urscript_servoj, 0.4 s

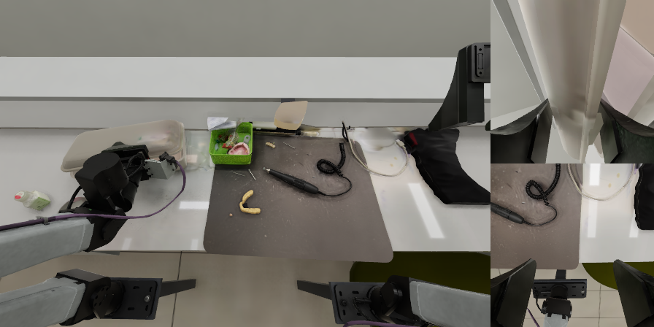R joints -12 85 109 -86 -5 -11, 276 -359 311, 48 -1 -88, 0 -100 1, 87. L joints -11 79 14 43 -23 83, 343 341 103, 92 21 -34, -33 -5 -94, 48. Camera 55 -5 558, 49 2 -87, 2 -100 -1
servoj([-0.2039, 1.4847, 1.9081, -1.5007, -0.0835, -0.1859]) # right
rq_move(0) # right
servoj([-0.1988, 1.3775, 0.2505, 0.7578, -0.3934, 1.4485]) # left
rq_move(113) # left

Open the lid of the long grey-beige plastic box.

servoj([-0.1871, 1.3937, 0.2667, 0.8240, -0.3737, 1.4678]) # left
rq_move(179) # left
